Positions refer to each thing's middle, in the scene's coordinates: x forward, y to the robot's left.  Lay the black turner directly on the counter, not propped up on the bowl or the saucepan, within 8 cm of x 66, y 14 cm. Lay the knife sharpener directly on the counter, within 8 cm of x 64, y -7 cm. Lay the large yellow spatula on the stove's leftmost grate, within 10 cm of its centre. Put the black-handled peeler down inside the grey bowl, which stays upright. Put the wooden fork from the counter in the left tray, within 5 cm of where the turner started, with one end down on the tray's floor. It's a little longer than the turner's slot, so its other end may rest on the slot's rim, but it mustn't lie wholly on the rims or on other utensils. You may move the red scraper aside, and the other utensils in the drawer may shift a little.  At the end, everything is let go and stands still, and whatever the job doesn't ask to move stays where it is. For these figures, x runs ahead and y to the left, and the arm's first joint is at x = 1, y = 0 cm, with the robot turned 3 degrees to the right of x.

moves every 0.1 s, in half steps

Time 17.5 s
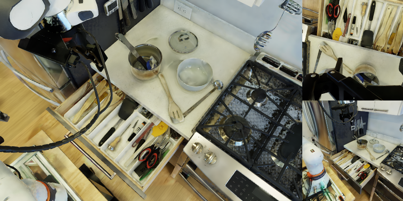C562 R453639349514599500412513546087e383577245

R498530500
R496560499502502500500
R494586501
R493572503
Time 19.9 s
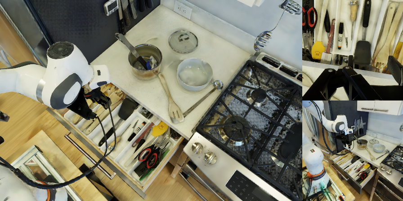C562 R448702348511599505415507552057e392574258

R495576503504506501490
R499578504504506501490
R501590504504506501492
R502572502
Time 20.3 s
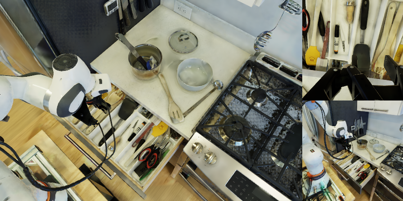C562 R446714348510599507415505553046e398574266

R502578502502506500490
R501582504502506500490
R499592504504506501490
R497576504504504501500
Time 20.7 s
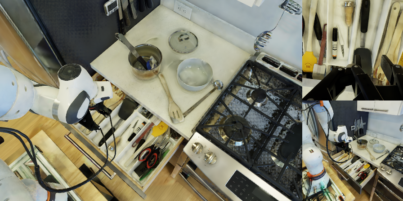C562 R446727348510599507416505555036e407576277

R495580505504506503500
R496584507504506503500
R498592508504506503500
R504576509504506503500
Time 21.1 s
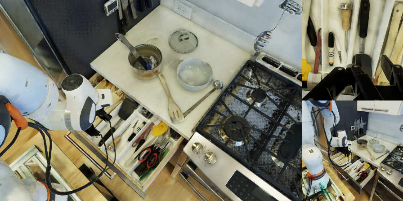C562 R444738347510599508417504555036e417580286

R502582511504506503500
R501588516504506503500
R499592516504506501500
R499578514
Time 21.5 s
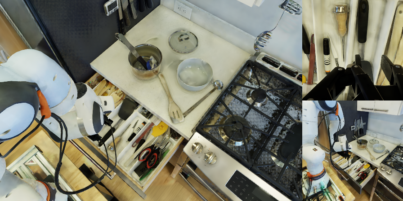C562 R443749347508599510418501558036e422587299

R502574513
R506564513
R508556512502502500500
R508548510
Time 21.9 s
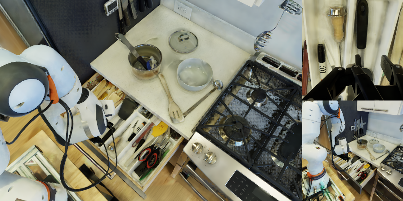C562 R442757348508599509418501558036e421594310

R508540510
R508532510
R506526509504504499500
R506522509504504499500
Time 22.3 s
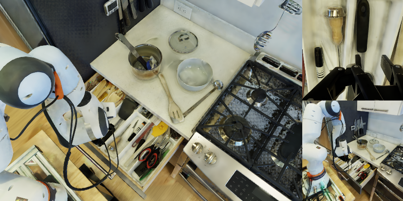C562 R442763348507599510418500558036e421599316

R506522509
R507522507
R506516509
R509510508
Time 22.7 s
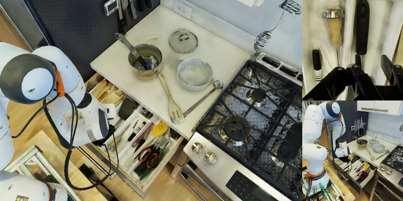C562 R442766348507599510418500558036e420602319

R509506508
R509502508
R509500508
R507498507
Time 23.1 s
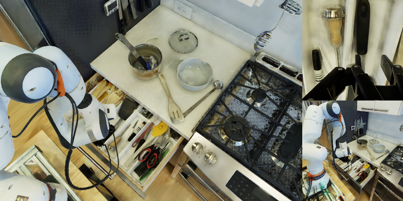C562 R443766348507599510419500558036e420603320

R505500507
R503500505
hold
hold
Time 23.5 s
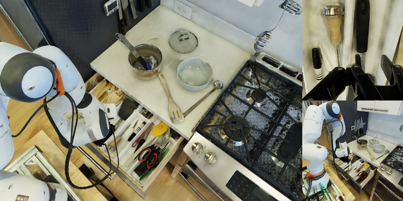C562 R443766349508599511419500559036e419603321

hold
hold
R504530503
R507558505
R507560505
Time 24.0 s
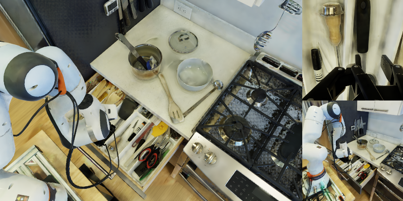C562 R444769349508599511420500560036e419606323

R507574505
R507580507
R506578509
R506574509
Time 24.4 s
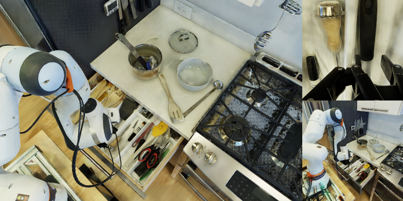C562 R445779350508599511420500560036e419616330

R502560511
R503550505
R502532502
R502518500
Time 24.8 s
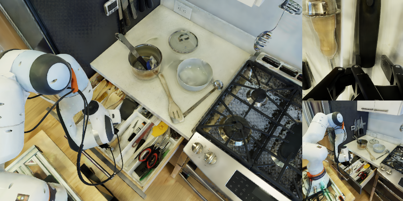C562 R445785351508599511420500560036e419623334

R500508498
R500504498
R499502496
R499502496
R499502496500498500463
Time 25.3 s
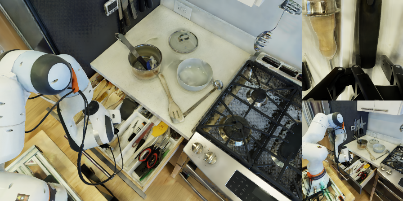C562 R445786351509599511420500560036e419624334

R499502496500498500463
R499502496500498502465e513496494
R496500497500498502474e513494494
R496500497500500502475
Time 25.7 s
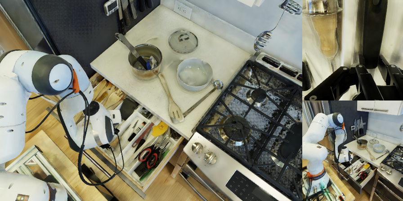C562 R446786351509599512419500559026e420624334

R496498497500500502475
R496498497
R496498497
R496498497
R496498497
R496472501495500503490
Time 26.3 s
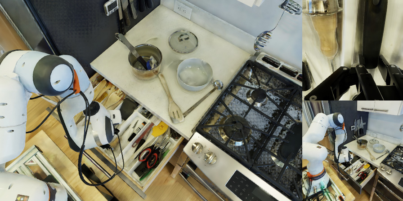C562 R446786351508599512419500559026e421623333

R497444506491500506490
R496418507486500509490
R498394510486500511490
R495386493479500514490
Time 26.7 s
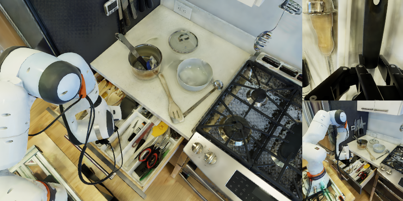C562 R444780352503600505420499560026e430615324

R497400485481500513490
R483404460474498517490
R470404443470496519490
R458398435467496522490
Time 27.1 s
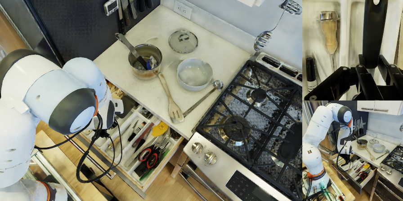C562 R441769349492599492420498560026e442603306

R467368449482496511490
R483344462496496497490
R498324467505496487490
R506362460503496484490
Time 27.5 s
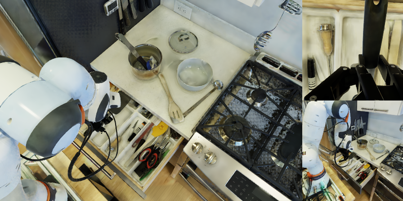C562 R437750349486599493420493560026e438591292

R513360456502496480490
R513404456500498482490
R514436462497498485490
R515466464494498487490
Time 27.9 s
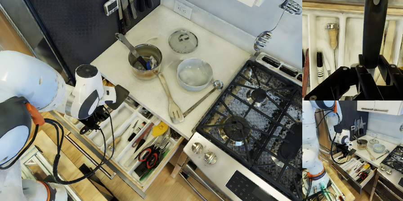C562 R437737347492600495420496559026e423581284

R512482472496500491490
R509490477495500495490
R509490483497500495490
R509490487
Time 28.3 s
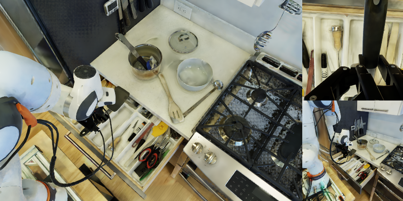C562 R438737345493600494420498559026e420579283

R505490493
R503492496
R500496498
hold
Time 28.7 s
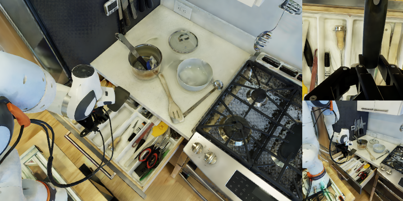C562 R439735344495600493419500559026e417579282

hold
R498502502
R497502504
R497502504
R497502504
R497502504
R497502504
R497502504
R497502504
R497502504
R497502504
R497502504
R499502504
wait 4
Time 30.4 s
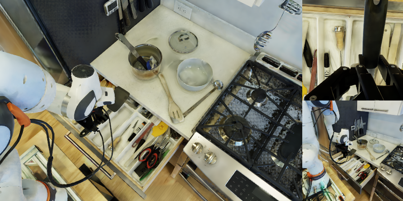C562 R438736344495600493419500559026e417579282

hold
hold
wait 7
R515500515502484498490
R531500531505468497490
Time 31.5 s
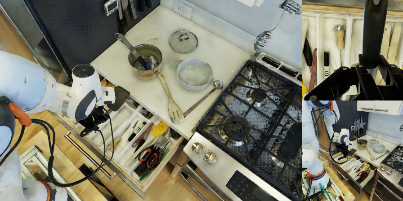C562 R439735345495600493418500557026e418579283

R546500546509454498490
R554502556508448500490
R559502561510446500490
R559504565510444502490
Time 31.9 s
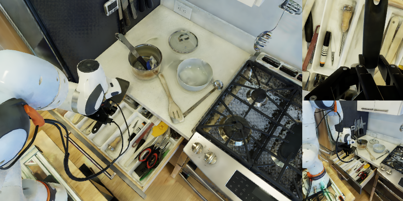C562 R447734352499600497407500536026e424581284

R554504559510442502490
R550504555508442500490
R549504552508442500490
R551504551508442500490
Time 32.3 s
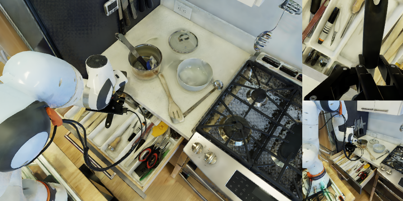C562 R453735359500600501401499513026e430584285

R553502551508442500490
R555502552508442500490
R555502550508442500490
R553502549508442500490
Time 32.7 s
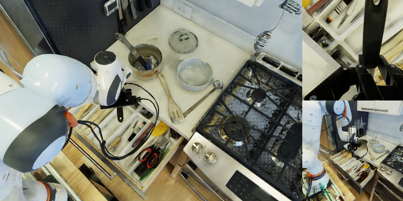C562 R460734367500600505401500485026e436587286

R551502551510442500490
R551502553511442498490
R554500559511442498490
R558498567510442500490
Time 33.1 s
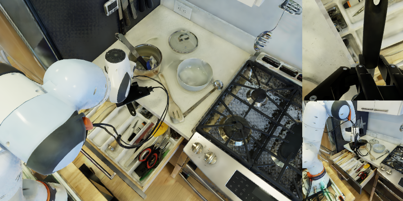C562 R469735374499600510410504456026e444592287

R556498568510442500490
R554500566510442500490
R547516560510452500490
R539528552508462502490
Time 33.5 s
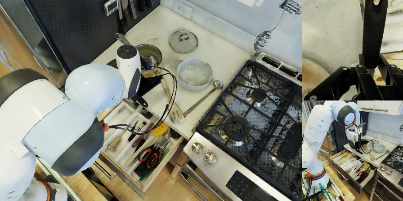C562 R477736382498599513424506435026e452598287

R528530544508474502490
R522532535506482503490
R517530526504488501490
R517526520502492498490
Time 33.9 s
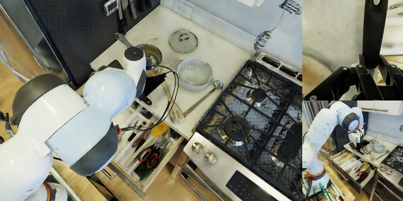C562 R479741386495599514429506430026e457604288

R513522517502494498490
R511518518502494498490
R509508518
R509508516503496496490
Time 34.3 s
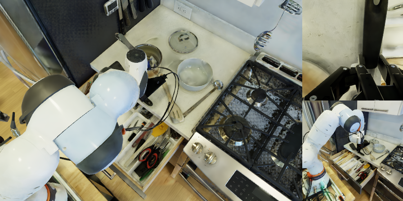C562 R480745386494599514429506430026e459608290

R509508516503496496490
R511510514503496496490
R509506514
R507502514
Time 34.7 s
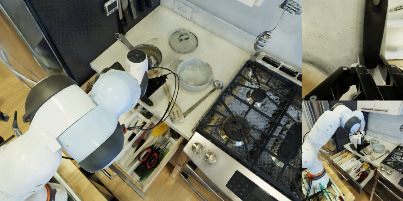C562 R481747387494599513429506429026e460609291

R506500513
R506500511
R504500511
R504500509502496498516
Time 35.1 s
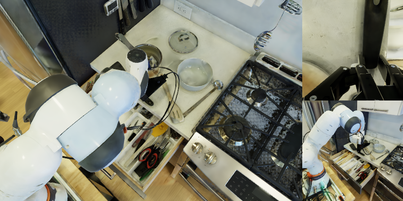C562 R481747388495599514430506429026e460609291

R504500509502498498516
R503500507502498498516
R501500504502498498509
hold
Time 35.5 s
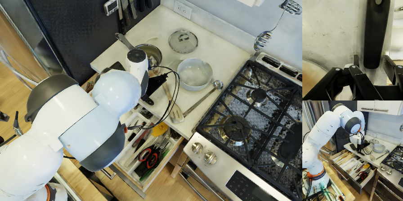C562 R481747388495599514430507428042e460610292

hold
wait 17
R500496498
R500496498
hold
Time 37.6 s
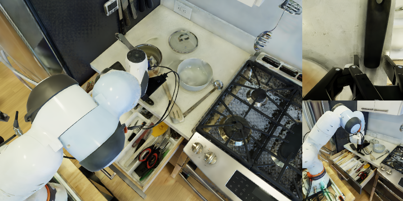C562 R481747389495599515431508428042e460610292

hold
hold
hold
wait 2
R506458501
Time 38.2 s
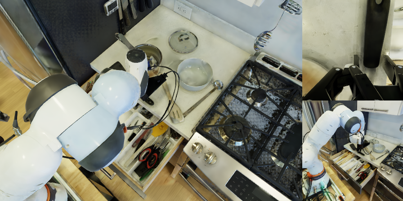C562 R481746388496599515431508428042e459609291

R510416502
R536406505496512501500
R556414503489522502500
R561438502487524502500
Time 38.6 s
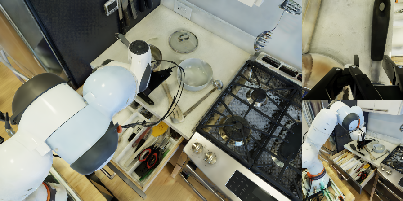C562 R486736389498599515428509431042e457604289

R569462510487532504500
R576480517487540506500
R558494517489534506500
R562502525489536506500
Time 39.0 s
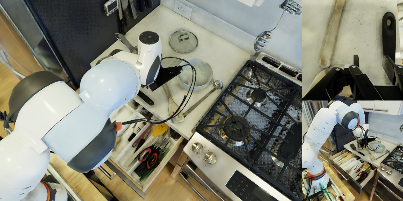C562 R498729389501600509418506443042e456604290

R560512528489538506500
R558516528489536506500
R554518527491532506500
R546520525492526509500
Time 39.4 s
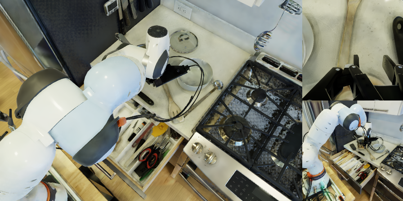C562 R506728390503600505412505454042e456607293

R540520524492524509500
R535520521494520509500
R529520520495518507500
R523520519495516507500
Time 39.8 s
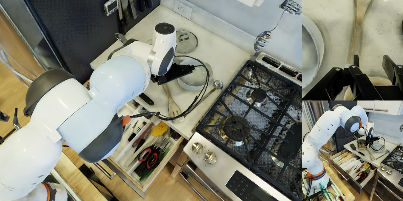C562 R513728392503600503408503461042e458611296

R519520516495516507500
R517520516495516507500
R516520513495516507500
R512520513495514507500
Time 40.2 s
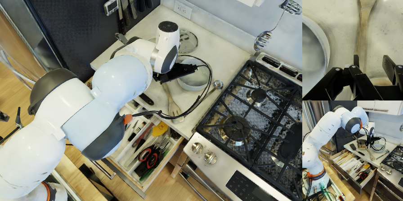C562 R515728392503600502407503465042e459613298

R506520509496510507500
R502520509496508507500
R498520508496508507500
R496520507496508507500
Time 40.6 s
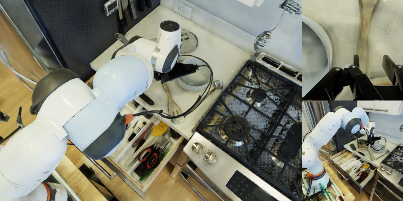C562 R516728393502600501406502466042e459614298

R496520507496508507500
R498518508499506506500
R503514507
R504506503
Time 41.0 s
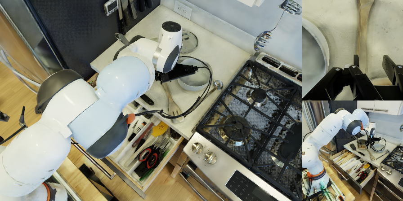C562 R516731394500600500405500468042e460616300

hold
R500496500
R498494498
R496496497
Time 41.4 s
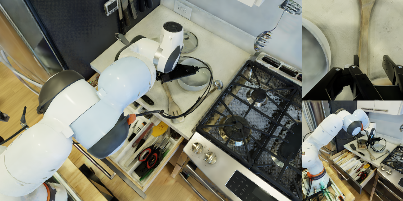C562 R516731394499600500405499469042e460617300

R496496497
R496496497
R496496497
R497496495
R499496496
R499496496
R499496496
R499496496
R497498495
R497500495
R497500495
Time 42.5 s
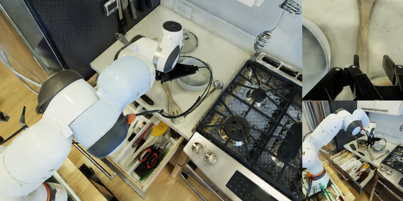C562 R516731394499600500405499468042e460617300

hold
hold
hold
hold
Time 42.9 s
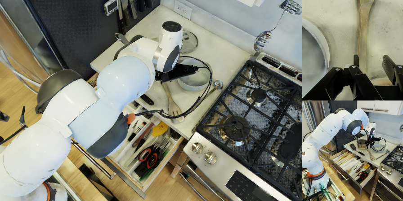C562 R516731394499600500405499468042e460617300

hold
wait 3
R504528503501500494500
R506554503502500488500
R509574506502500488500
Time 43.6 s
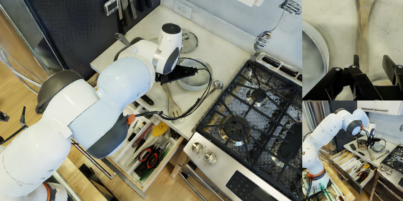C562 R516732393500600500405500469042e460617299

R509586506502500490500
R510582512501500494500
R511576516
R515560519
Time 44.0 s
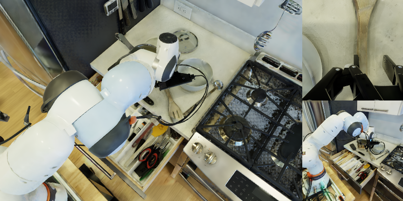C562 R515742391501600500405501470042e461620301

R516548522503498494500
R518532522503498494500
R518522522503498494500
R516520522501498494500
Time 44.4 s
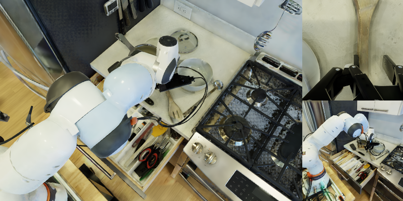C562 R515746391501600500405502470042e462622302

R516520522501498494500
R516520522501498494500
R516520522501498494500
R513518519503498496460
R509514514502498498460
